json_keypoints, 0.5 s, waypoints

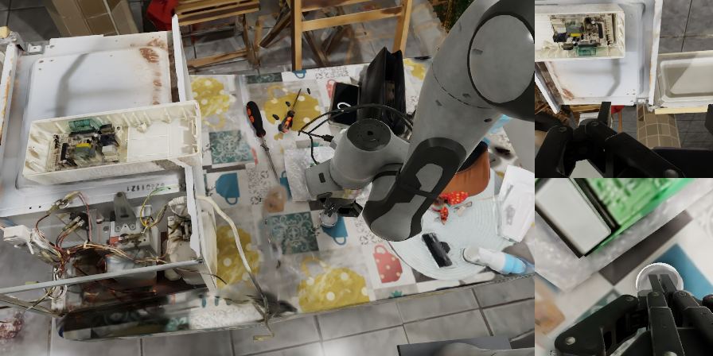R 397 -212 36, 0 1 -100, -64 -76 0, 7. L 352 402 582, 49 -2 -87, 0 100 -2, 89. Camera 65 10 904, 45 -8 -89, -9 -100 4
{"right": {"points": [397.2, -212.6, 155.5, 405.4, -201.6, 35.5, 388.1, -222.2, 35.5]}, "left": {"points": [293.6, 404.0, 686.6, 352.5, 456.4, 581.1, 351.9, 347.8, 582.8]}}

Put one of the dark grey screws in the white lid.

{"right": {"points": [395.6, -212.6, 155.3, 402.2, -203.0, 35.3, 387.4, -220.3, 35.3]}, "left": {"points": [293.5, 404.0, 686.6, 352.5, 456.4, 581.1, 351.9, 347.7, 582.8]}}
